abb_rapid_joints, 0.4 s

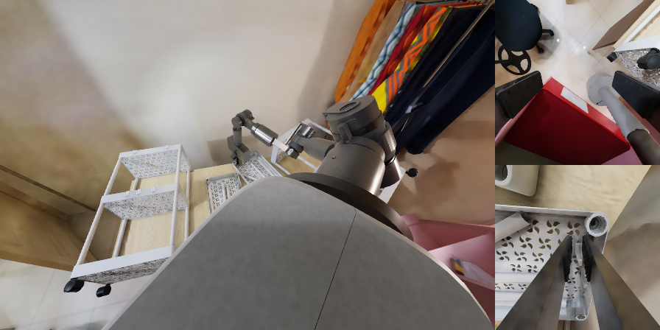R joints 137 -54 -112 -57 41 98 -79, 494 -570 31, -1 0 -100, 96 -26 -1, 12. L joints -126 -85 108 -112 -23 140 -31, 489 419 280, 5 -1 -100, 1 -100 1, 94. Torso joints 400. Base. Head -53 52. Camera 36 -49 843, 39 -51 -77, -80 -60 0
T_ROB_R: MoveAbsJ [136.7,-53.7,-112.0,-56.6,40.9,98.0,-79.0], vmax, fine, tool0;
T_ROB_R: g_MoveTo 12.3;
T_ROB_L: MoveAbsJ [-126.0,-84.7,107.8,-111.6,-23.1,140.1,-31.0], vmax, fine, tool0;
T_ROB_L: g_MoveTo 93.7;
Set_torso [399.9];
Set_base [0.0,0.0,0.0];
Set_head [-53.4,51.5];

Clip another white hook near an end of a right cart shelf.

T_ROB_R: MoveAbsJ [137.0,-53.7,-112.1,-56.0,40.9,97.9,-79.7], vmax, fine, tool0;
T_ROB_R: g_MoveTo 11.8;
Set_head [-53.3,51.6];
